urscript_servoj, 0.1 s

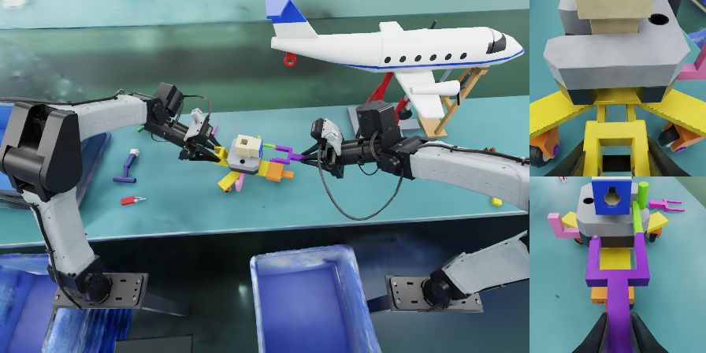R joints 31 91 51 0 -39 -29, 295 -99 140, 18 85 -49, 98 -20 2, 14. L joints -18 119 82 -43 59 79, 341 135 90, -19 -84 -50, -98 22 -1, 32. Camera -85 -3 714, 49 1 -87, 1 -100 -1
servoj([0.5415, 1.5881, 0.8923, 0.0036, -0.6857, -0.4998]) # right
rq_move(220) # right
servoj([-0.3222, 2.0767, 1.4307, -0.7526, 1.0347, 1.3773]) # left
rq_move(172) # left

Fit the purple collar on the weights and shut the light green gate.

servoj([0.5641, 1.6122, 0.9073, 0.0292, -0.6494, -0.4578]) # right
rq_move(255) # right
rq_move(203) # left
